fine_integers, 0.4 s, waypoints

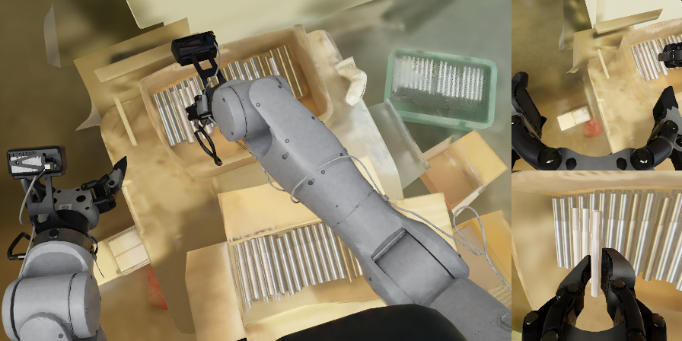R 541 40 78, 34 30 -89, 12 -95 -27, 10. L 457 233 245, 81 -15 -56, -16 -99 2, 121. Camera 227 28 1170, 16 -4 -99, -26 -97 0
54133,4040,7841,-27929,-1036,-5264,1047,45714,23347,24454,26866,-1998,14173,12060

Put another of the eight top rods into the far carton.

54233,4120,5710,-27961,-1009,-5137,0,45714,23347,24454,26866,-1998,14173,12060
